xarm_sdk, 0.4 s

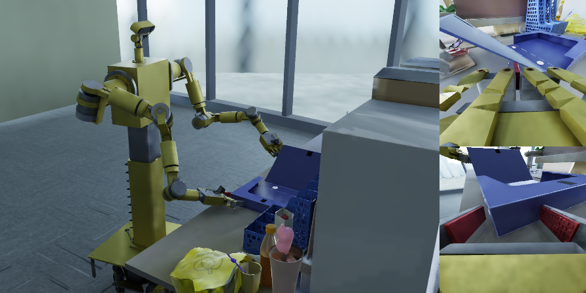R 602 -189 25, 61 74 -30, 77 -64 -2, 83. L 700 205 86, 65 -68 -33, -72 -69 0, 0. Base. Camera 1222 -1900 941, -36 87 -34, 92 38 0
right.set_servo_cartesian([601.5, -188.8, 25.5, -176.8, -72.7, 47.2])
right.set_gripper_position(850)
left.set_servo_cartesian([700.0, 204.8, 86.2, -179.8, -70.6, -46.4])
left.set_gripper_position(0)
base.move(0.0, 0.0, 0.0)

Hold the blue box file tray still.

right.set_servo_cartesian([601.2, -189.2, 25.2, -176.8, -72.6, 47.2])
left.set_servo_cartesian([700.2, 204.5, 88.4, -179.5, -70.6, -46.8])
